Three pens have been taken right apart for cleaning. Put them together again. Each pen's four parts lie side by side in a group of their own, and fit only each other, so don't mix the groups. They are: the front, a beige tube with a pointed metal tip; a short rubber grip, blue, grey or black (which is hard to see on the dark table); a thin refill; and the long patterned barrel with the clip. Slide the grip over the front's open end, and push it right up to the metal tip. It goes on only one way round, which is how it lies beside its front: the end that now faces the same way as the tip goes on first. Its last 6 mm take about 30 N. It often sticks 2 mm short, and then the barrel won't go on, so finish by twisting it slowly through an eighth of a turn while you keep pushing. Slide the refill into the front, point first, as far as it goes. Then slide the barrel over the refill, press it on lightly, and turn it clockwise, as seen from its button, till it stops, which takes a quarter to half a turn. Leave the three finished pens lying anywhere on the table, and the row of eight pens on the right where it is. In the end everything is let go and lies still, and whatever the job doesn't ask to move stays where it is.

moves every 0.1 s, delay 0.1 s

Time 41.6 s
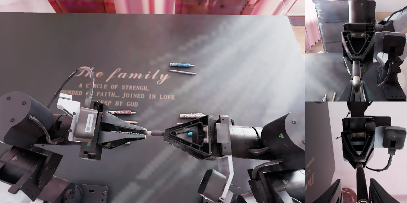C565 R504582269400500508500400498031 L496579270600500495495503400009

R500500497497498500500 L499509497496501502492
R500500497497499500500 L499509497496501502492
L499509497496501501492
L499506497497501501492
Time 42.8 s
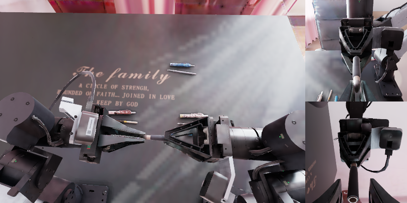C565 R504582268400500507500400501030 L495581269600501494494500400009

R500500500501500500488
R500500500501500500488
R500500500501500500488
R500500500501500500491
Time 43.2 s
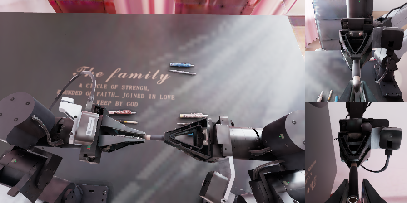C565 R504582268400500507500400501014 L495581269600501494494500400009

R500499500501500500492
R500498500502500500494
R500499501502500500495
R500499501502500500495
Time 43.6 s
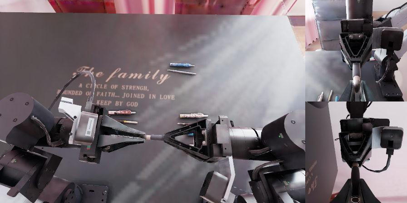C565 R504582268400500506500400502009 L495581269600501494494501400009

R500499501501500500504
R500499500
R500499500
R500499501
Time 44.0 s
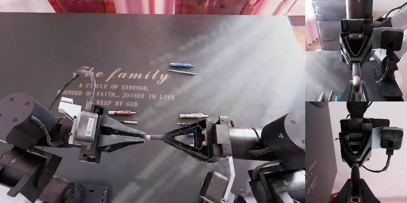C565 R504582268400500506500400501009 L495581269600501494494501400009

R497499499500498500500 L502500498499501500492
R495499497 L505500496499502500492
R494499495500497500500 L506500495499503500492
R493499494501496500500 L506500494499504500492
R493499493500496500500 L507500493499504500492
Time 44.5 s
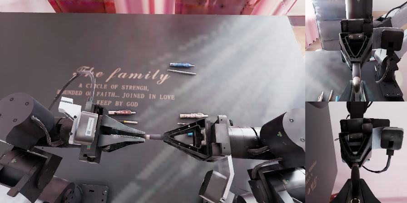C565 R504582268400500506500400501009 L495581269600501494494501400009

R493499493500496500500 L507500492499504500492
R492499492500495500500 L508499492499505500492
R492499492500495500500 L508499491499505500492
R492499491500495500500 L508499491499505500492
